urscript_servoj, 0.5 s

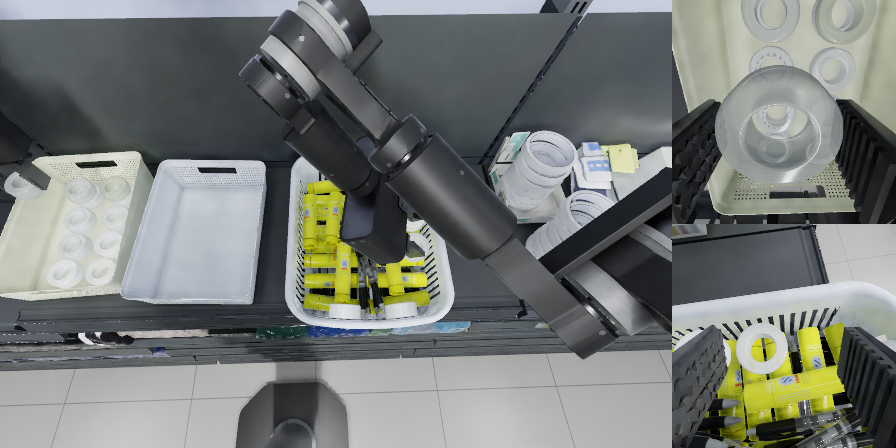R joints -43 83 43 -87 11 145 132, 445 -302 142, -11 -60 -79, -99 17 0, 52. L joints -133 -74 142 -99 -46 109 -64, 540 286 147, 0 -5 -100, 8 -100 5, 48. Camera 256 -177 554, 45 -3 -89, -3 -100 2
servoj([-0.7463, 1.4461, 0.7499, -1.5227, 0.1948, 2.5237, 2.3063]) # right
rq_move(90) # right
servoj([-2.3133, -1.2970, 2.4870, -1.7244, -0.8058, 1.9007, -1.1085]) # left
rq_move(101) # left

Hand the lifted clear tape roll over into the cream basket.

servoj([-0.7940, 1.4118, 0.7182, -1.5216, 0.1740, 2.4791, 2.3180]) # right
servoj([-2.2763, -1.3022, 2.5279, -1.6834, -0.7348, 1.8732, -1.0906]) # left
rq_move(138) # left
